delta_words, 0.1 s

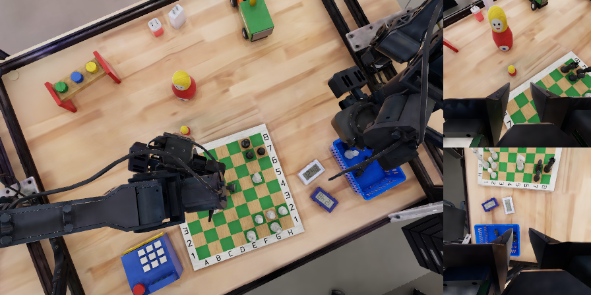R 249 553 95, -14 97 -22, -44 13 89, 27. L -82 621 63, 10 82 56, 97 4 -24, 35. Camera 704, 0 99 11, 100 0 0

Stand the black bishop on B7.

R right 0 tipaway 0 open 1 L right 2 down 2 near 16 tipnear 3 cw 9 tipright 1 open 1
